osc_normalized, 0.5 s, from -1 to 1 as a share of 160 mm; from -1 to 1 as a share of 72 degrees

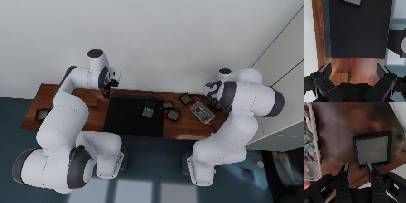R 422 -454 80, -15 -19 -97, 78 -63 0, 30. L 330 309 311, 1 2 -100, -100 0 -1, 85. Camera -178 17 1156, 47 3 -88, 7 -100 1

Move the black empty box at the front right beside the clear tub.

[0.001, -0.001, -0.002, -0.002, 0.004, 0.023, 0.30, 0.000, 0.000, 0.000, 0.000, 0.000, 0.000, -1.00]
